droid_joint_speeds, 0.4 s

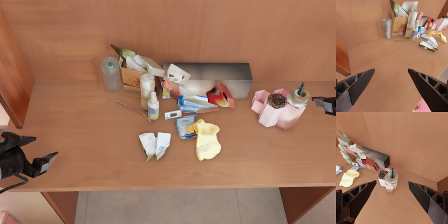R joints -48 -8 52 -74 55 30 46, 517 -469 212, 69 36 -63, 47 -88 0, 78. L joints 94 -67 -116 -108 13 39 -70, 436 295 84, 66 -46 -59, -57 -82 0, 79. Camera 3 -6 849, 59 -5 -81, -3 -100 4

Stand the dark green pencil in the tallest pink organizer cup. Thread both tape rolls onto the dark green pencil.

[-0.01, 0.00, 0.00, 0.00, 0.01, -0.01, -0.01, 0.00, 0.00, 0.00, 0.00, 0.00, 0.00, 0.00, 0.00, 0.00]
